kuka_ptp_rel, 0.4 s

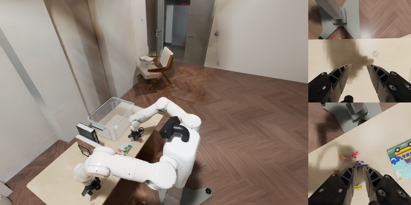R joints 0 -64 -38 -68 -3 -25 50, 478 -166 12, 0 0 -100, 38 93 0, 18. L joints -32 -62 91 -84 26 -36 2, 420 361 72, 0 0 -100, -8 100 0, 39. Camera -158 501 1169, 43 -67 -61, -84 -54 0

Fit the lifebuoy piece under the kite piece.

R: PTP_REL {A1 1.02, A2 0.25, A3 0.12, A4 -0.55, A5 0.59, A6 -0.52, A7 0.77}
R: GRIP(14.6)
L: GRIP(39.6)
